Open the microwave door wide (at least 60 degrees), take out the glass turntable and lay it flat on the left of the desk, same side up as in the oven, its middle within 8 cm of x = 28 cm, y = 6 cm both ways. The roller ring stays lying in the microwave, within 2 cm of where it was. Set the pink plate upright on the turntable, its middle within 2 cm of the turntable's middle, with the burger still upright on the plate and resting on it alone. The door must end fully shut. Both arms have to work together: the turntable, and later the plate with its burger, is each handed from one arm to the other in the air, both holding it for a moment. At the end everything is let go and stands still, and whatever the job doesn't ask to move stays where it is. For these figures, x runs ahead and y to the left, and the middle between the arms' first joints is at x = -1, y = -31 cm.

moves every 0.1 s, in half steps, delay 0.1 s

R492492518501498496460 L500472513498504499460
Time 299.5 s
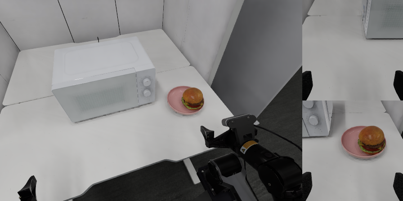C549 R557621327476550583596501527100 L411617276472548583595500532100

R483482539502494494460 L503446524496510499460
R476476555502490492460 L504422535494514498460
R481478546502492492460 L505434531496512499460
R478478548504492493460 L504436539496512499460
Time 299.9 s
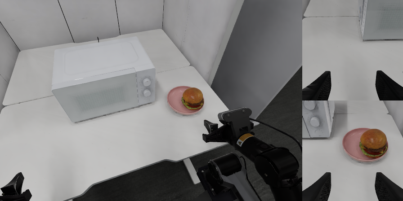C549 R554619333474551582595499531036 L411608280476551582596500528037

R477480553505492491471 L504434547496514499470
R474476563506492489487 L507426557497516497486
R480478550507494492500 L506440548499514497500
R477480552507492492500 L506446554499512497500
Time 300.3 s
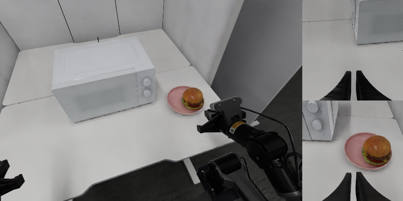C549 R551618340473552581594495535005 L412599287484555582598500520005

R474482555507492492500 L505446563496510499500
R467482563507490490500 L506440573496512499500
R475480551507492492500 L508450559499510497500
R473484552509492492500 L515456564501512498500
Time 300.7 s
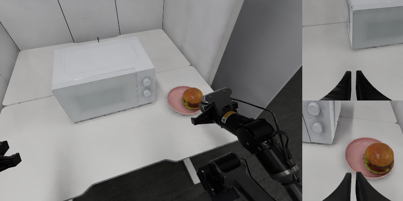C549 R546618348472553580592491539005 L412592296488558580599500515005

R470488555507490492500 L519458571498514499500
R463492562507488492500 L520454582498514499500
R470490549506490494500 L511464564498508499500
R470494547508492496500 L516470568499508497500
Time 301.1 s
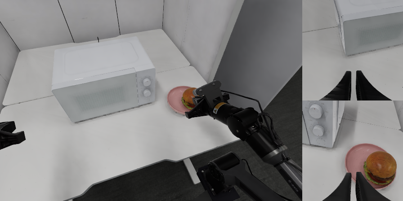C549 R542619355470554579588485544005 L415586306493561579600500508005

R467498550508492496500 L522472574499510497500
R461502557506490496500 L527472586498512499500
R468500547506492496500 L520476569500510500500
R466502546508492496500 L524480571500510500500
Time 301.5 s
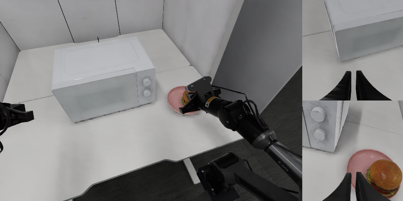C549 R537621362468554578586483547005 L418583317498563578600500503005

R461508549508490496500 L531484575498510499500
R458512554508488494500 L537484587498512499500
R467506544506490496500 L529488568500510500500
R466508542508490496500 L531494569500508500500
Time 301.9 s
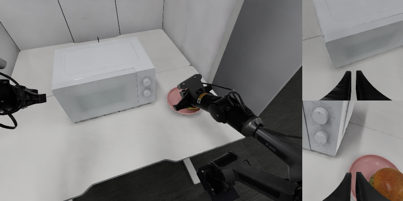C549 R532625368466555576583479552005 L422583329502566575600500497005

R461514542508490496500 L536496572500510500500
R456520547506490496500 L543496583500512500500
R464514539505492497500 L534498565500508500500
R465516537507490498500 L538502565500508500500
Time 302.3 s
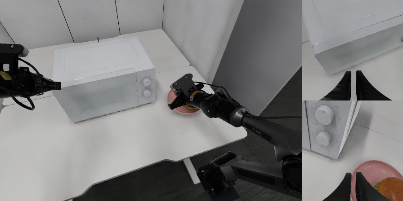C549 R526630374464556574579477556005 L427584340506568573600500492005

R463520537507490498500 L543504568500510500500
R456528540507488498500 L549508577498510499500
R464520533507490498500 L539508561500508500500
R465522531507490498500 L542512558500508500500
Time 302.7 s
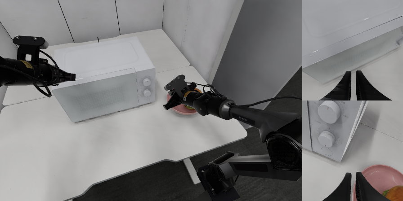C549 R521636378461556573576475560005 L434586350509570571599500487005

R462526532507490498500 L548514559501508498500
R457534535505490497500 L558518569501510498500
R466524529506492500500 L545514556501508498500
R467526525506492500500 L548518553500508500500
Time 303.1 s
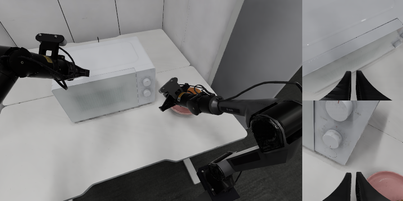C549 R516642382458557571571472565005 L441591359513572568598500482005

R465532524506490500500 L552522554500508500500
R460542525504488499500 L561528559500510500500
R468528521504492499500 L550522547500506500500
R467530519506490500500 L551524546500506500500
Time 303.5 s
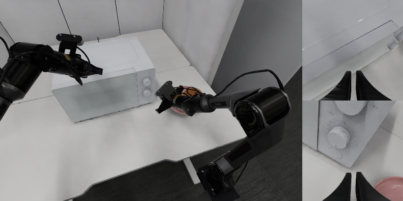C549 R512650384456558569568472568005 L448596367515574566597500477005

R465536516506490500500 L554526547500508500500
R465544518506488500500 L560532549500508500500
R470532516506490500500 L550530539500508500500
R472526514506492500500 L546526534501506498500
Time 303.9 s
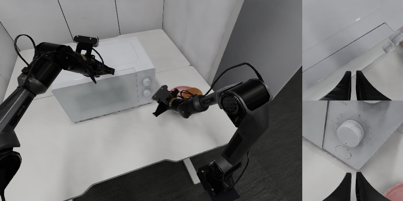C549 R508657385453558567565471571005 L456602373517575563596500473005

R475522511506492500500 L541518530503506499500
R478522510506494502500 L540514525503506499500
R482518509506494502500 L535512522
R482514509504494501500 L530510518
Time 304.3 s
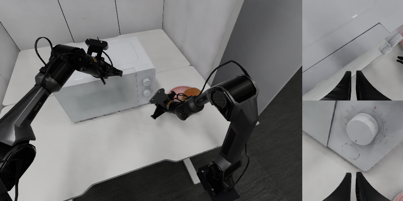C549 R505662385451557565562471572005 L461607377519576562596500471005

R485510508504496501500 L526506517
R485508508504496501500 L522504516503502497500
R487506508506496502500 L520502515
R487506508506496502500 L521502513503504499500
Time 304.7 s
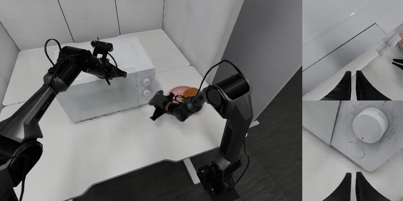C549 R504665385450558565561471573005 L463609378519577561595500470005

R487506508504496501500 L523502514
R489504507 L520500511
R491500508 L515498505
R491496508 L512496502
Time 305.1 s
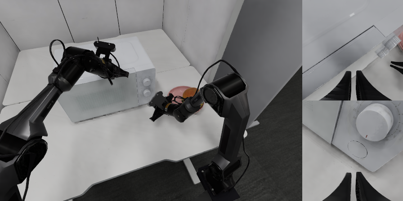C549 R504666385450558564561471574005 L465610380519576561595500470005

R491494508 L510494501
R491496508 L510494503
R491496508 L510494503
R494496506 L508496502
R495496503 L506498502
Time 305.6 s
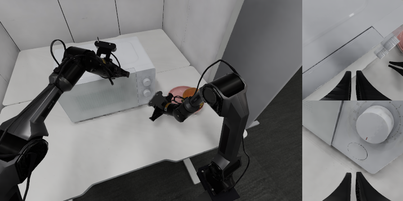C549 R503666386449557565560470574005 L466610380520576562595500469005

L503498503
hold
hold
hold
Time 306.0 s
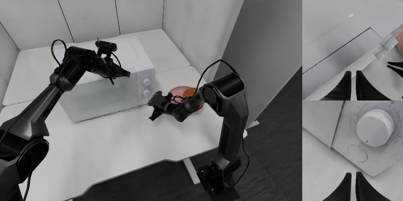C549 R502666386449556565560470574005 L466610380520576562595500469005

hold
R488512517
R477524533
R471528543
R473526544503500499500
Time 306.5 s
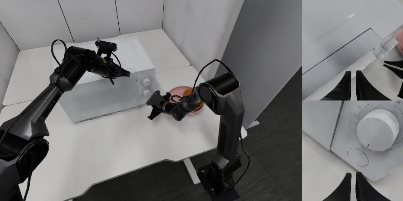C549 R499669390448556564559470574005 L466609380520576562595500469005

R480518538
R486510529
R491504527
R493502527
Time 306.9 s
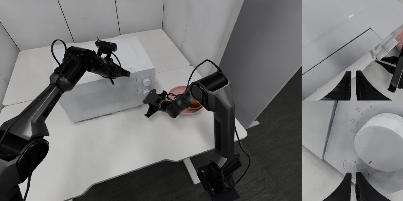C549 R496671395448556564558468575005 L466609380520576562595500469005

R494496525
R497488524
R511474497503506505500
R526462472504506506500
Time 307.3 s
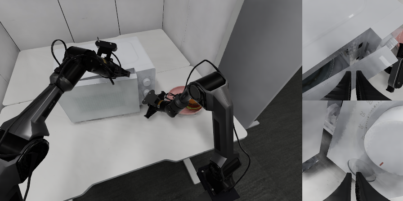C549 R495673395448559563556468576004 L466610380520576562595500469005

R535460457505504504500
R540442446509498492500
R542426442512492483500
R541408444515488473500
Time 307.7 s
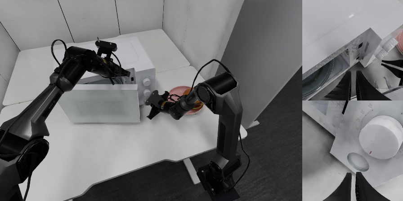C549 R500663388448555565555463575004 L466610380520576562595500469005

R540408446514486469500
R542412446513484466500
R543414444513484464500
R532448458506490475500
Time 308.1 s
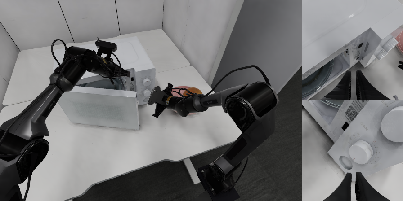C549 R505645381451556567539446574004 L466610380520576562595500469005

R519482473500496485500
R511502485
R507504492
R507502492
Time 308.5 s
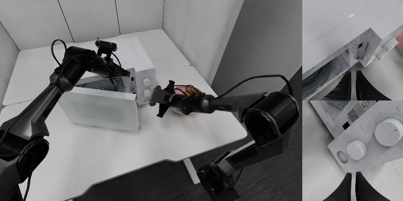C549 R507643379453558567533441574004 L466610380520576562595500469005

R507502492
R506504494
R504504495
R503504497
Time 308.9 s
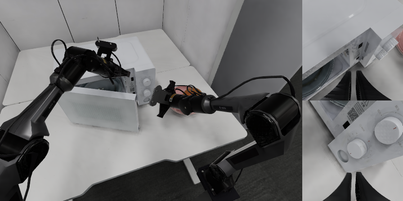C549 R508643378453558566534443574004 L466610380520576562595500469005

hold
hold
hold
hold
R494498498504492495517 L504516474498502499500
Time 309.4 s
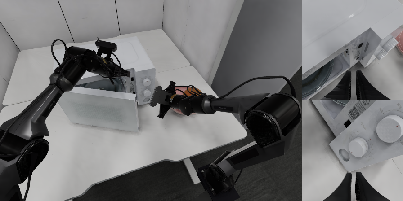C549 R508643378453559566534443575004 L466610380520576562595500469005

R490496497508486488517 L510534451497506501500
R489496496511484487508 L510534442497506501500
R484494497514480483500 L510542449497506501500
R480492498516476482500 L505552458497504501500
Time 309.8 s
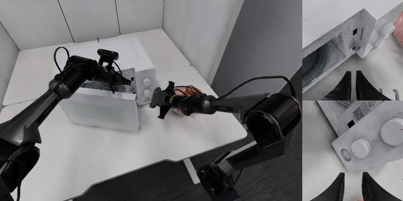C549 R507644377453559565526439575020 L468616373521578559594500466005

R483492501513480485500 L503544470
R473492500516478484500 L499534458498502499500
R463496499516476484500 L495530437497504501500
R450502499516472482500 L491526417496506501500
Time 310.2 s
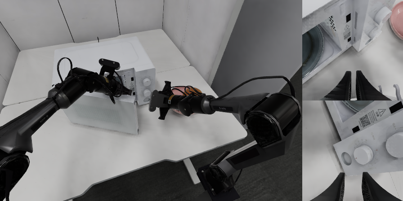C549 R504643375450559563511432572020 L468622366523577559593500464005

R443508501516472484500 L489520408496506501500
R451506503512478489500 L490514425
R451504503513480492500 L488506425497504501500
R451504503513480492500 L483502421500504500500
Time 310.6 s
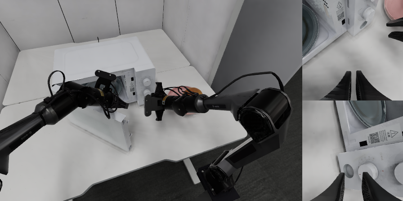C549 R497644374446559560498428569020 L467625354524579557592500461005

R444506503516478490500 L477498413
R441508506516478490500 L471498413
R436510509515478492500 L467500414503502499500
R440510510515480492500 L467500424
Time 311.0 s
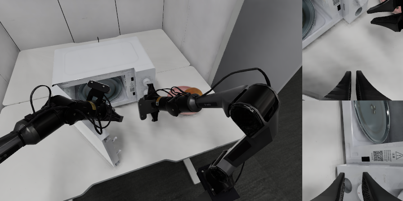C549 R489647374442559557484424563020 L463625339525579557592500460005

R431516518518478491500 L462502427
R423522526520476490500 L459502426
R435518525517480493500 L466502441500498500500
R435522532516484495500 L463502446
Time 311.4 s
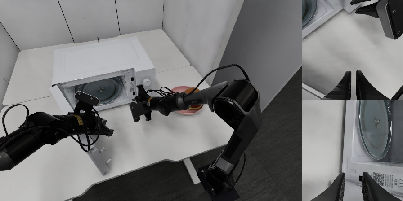C549 R479650377439558554474421555020 L458624328526577558591500459005

R433526539517484493500 L455506444497494501500
R438524537516486495500 L456508448496494501500
R437526539516486495500 L456510452496492501500
R437524539516488495500 L459510457495492503500
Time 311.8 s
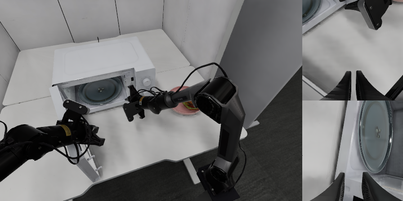C549 R470655382438557554467419548020 L452623321525577559592500461005

R440524537516488495500 L462510461495492503500
R459516525511490497500 L469512471495494503500
R465512523509494499500 L472512476495494503500
R468510521509494499500 L474512477495494503500
